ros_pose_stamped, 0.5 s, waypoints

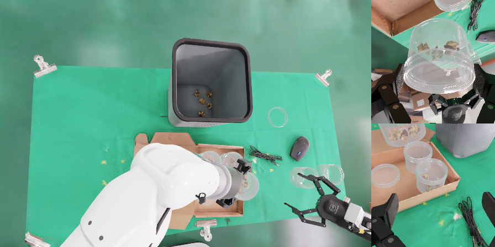R 360 -276 181, 51 73 -45, 84 -53 9, 97. L 386 -102 212, -14 -61 -78, 85 -48 23, 83. Camera 459 197 850, 16 -22 -96, -6 -98 21
right_pose: {position: {x: 0.3598, y: -0.2764, z: 0.1809}, orientation: {x: -0.733, y: -0.432, z: -0.477, w: 0.220}}
right_gripper: {position: 0.0973}
left_pose: {position: {x: 0.3862, y: -0.1016, z: 0.2120}, orientation: {x: 0.833, y: 0.442, z: -0.218, w: 0.252}}
left_gripper: {position: 0.0827}

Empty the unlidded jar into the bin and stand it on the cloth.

right_pose: {position: {x: 0.3763, y: -0.2249, z: 0.2071}, orientation: {x: -0.675, y: -0.532, z: -0.446, w: 0.249}}
left_pose: {position: {x: 0.3902, y: -0.1012, z: 0.2187}, orientation: {x: 0.838, y: 0.427, z: -0.221, w: 0.257}}
left_gripper: {position: 0.0660}
